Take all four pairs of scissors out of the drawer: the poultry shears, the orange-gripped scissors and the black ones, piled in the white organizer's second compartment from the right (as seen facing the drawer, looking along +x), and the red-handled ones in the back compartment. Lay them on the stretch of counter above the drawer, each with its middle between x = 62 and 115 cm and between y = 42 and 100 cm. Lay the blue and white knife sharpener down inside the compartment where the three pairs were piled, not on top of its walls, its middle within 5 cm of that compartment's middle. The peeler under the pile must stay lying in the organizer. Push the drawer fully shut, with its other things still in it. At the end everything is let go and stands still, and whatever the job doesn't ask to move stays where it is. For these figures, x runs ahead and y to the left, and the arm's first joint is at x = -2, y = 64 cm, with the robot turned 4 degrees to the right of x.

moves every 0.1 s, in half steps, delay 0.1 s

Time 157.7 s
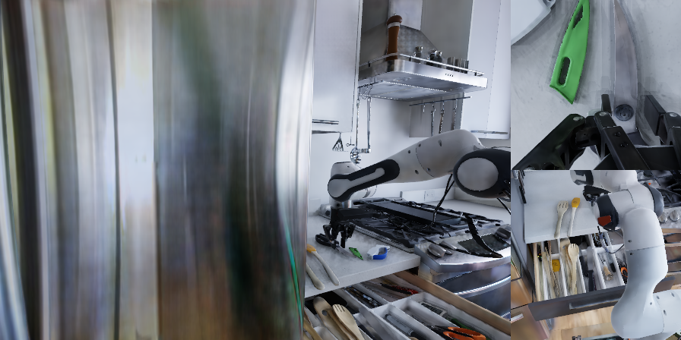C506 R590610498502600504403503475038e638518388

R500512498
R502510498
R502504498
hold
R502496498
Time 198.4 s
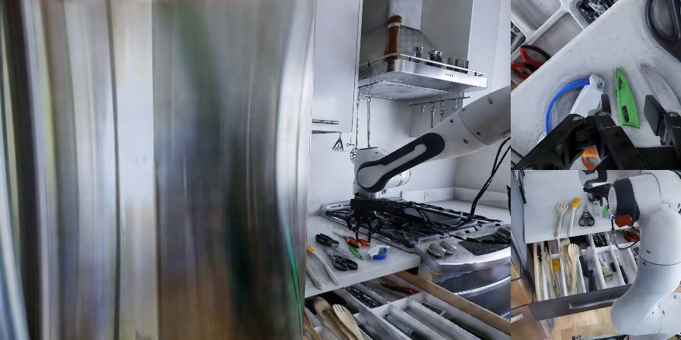C506 R608595480504600508405502531038e652492371

R541500529489534506500
R536500526489530506500
R529500520491528506500
R529500520491528506500
R523500515491522506500
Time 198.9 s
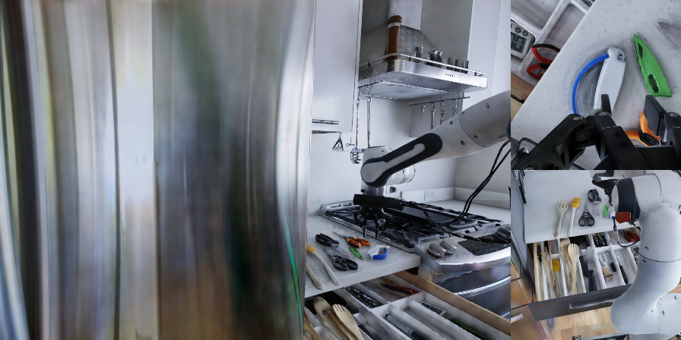C506 R618594487503600505414500551038e653495374

R520500512491518506500
R517500508491516506500
R513500507491514504500
R511502504491514504500
R511502504491512504500
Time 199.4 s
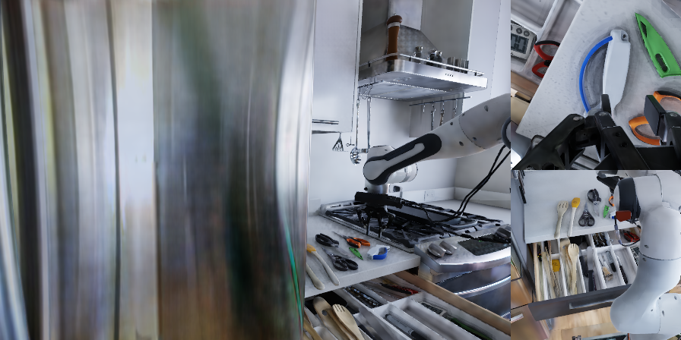C506 R623594491502600504420499560038e654496377

R511502504491512504500
R511502504491512504500
R506502501491508504500
R501502496493506505500
R497502493493504505500
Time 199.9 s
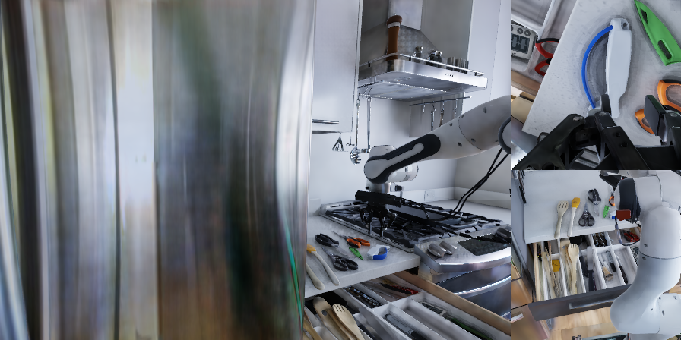C506 R625593493502600503424499565038e655497378

R496502491493502505500
R498502491493502505500
R498502491493502505500
R499502494493500503500
hold
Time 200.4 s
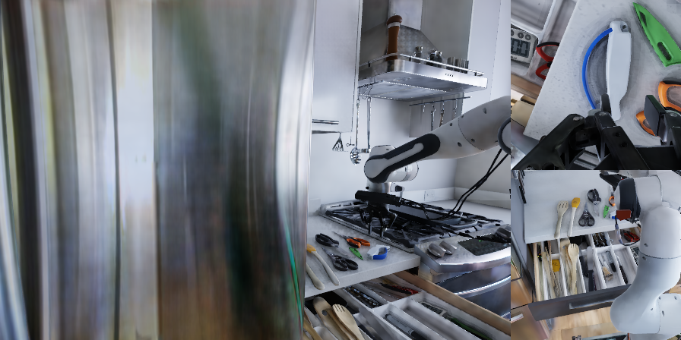C506 R625594492501600501425500566038e655498378

hold
hold
hold
hold
hold
